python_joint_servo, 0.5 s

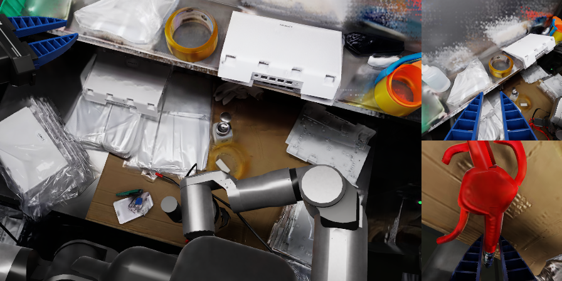R joints -93 -16 92 -107 -87 77 -22, 153 18 33, -12 -13 -98, 68 -74 2, 22. L joints -115 116 -56 -93 -50 -79 -79, 364 307 596, 71 -50 -50, -57 -82 0, 26. Camera 135 14 1062, 26 7 -96, 27 -96 0
right.servo_j([-1.627, -0.286, 1.600, -1.868, -1.526, 1.344, -0.375])
right.gripper.move(0.022)
left.servo_j([-2.000, 2.030, -0.978, -1.619, -0.869, -1.377, -1.383])
left.gripper.move(0.026)

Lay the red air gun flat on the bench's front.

right.servo_j([-1.607, -0.247, 1.625, -1.827, -1.504, 1.327, -0.389])
right.gripper.move(0.000)
